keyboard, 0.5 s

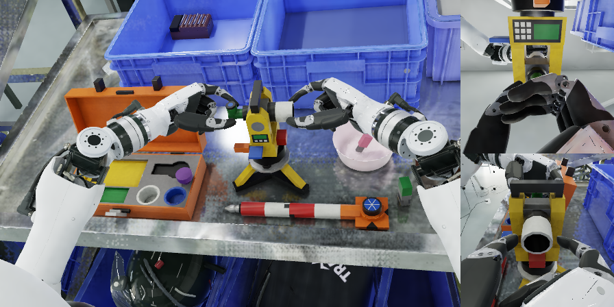R -2 552 592, -96 25 14, 15 0 99, 41, tips 14 95 191, 13 164 201, -3 112 149, -21 118 147, -39 122 154. L -103 551 607, 99 -7 -14, 14 1 99, 34, tips 74 106 181, 67 165 186, 66 116 142, 83 113 134, 100 129 128. Camera 721, -14 72 67, 98 19 0

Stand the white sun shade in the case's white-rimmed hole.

R> a3 w1 x41 thumb 0 4 0 index 0 -4 -1 L> a1 r1 x34 thumb 0 9 -2 index 0 -9 -2
